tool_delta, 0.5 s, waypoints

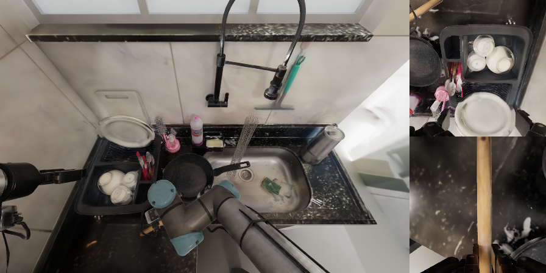R -123 757 119, -1 100 0, -48 0 88, 19. L -397 439 177, 2 87 48, -100 2 -1, 88. Camera 866, 0 82 57, 100 0 0

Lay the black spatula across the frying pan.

R386632498501504470481
